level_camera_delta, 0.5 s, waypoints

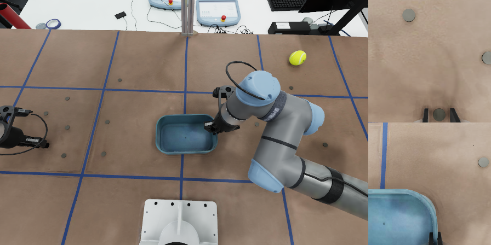R 125 582 183, -10 100 -1, 99 10 4, 8. L -596 634 140, 0 100 0, 100 0 -4, 36. Camera 647, 0 93 36, 100 0 0

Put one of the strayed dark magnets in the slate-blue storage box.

R500500500500500500493 L530455504500500500464
